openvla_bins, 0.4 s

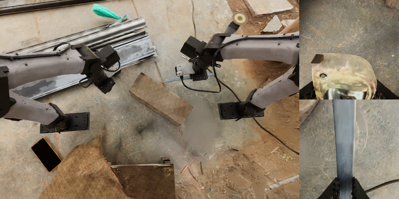R 210 -113 732, -3 24 97, -13 -96 24, 16. L -209 -60 699, -5 27 96, 79 60 -13, 51. Camera 828, 4 -24 -97

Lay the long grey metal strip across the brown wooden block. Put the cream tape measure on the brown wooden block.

115 153 121 129 119 92 0 162 126 130 129 126 123 30
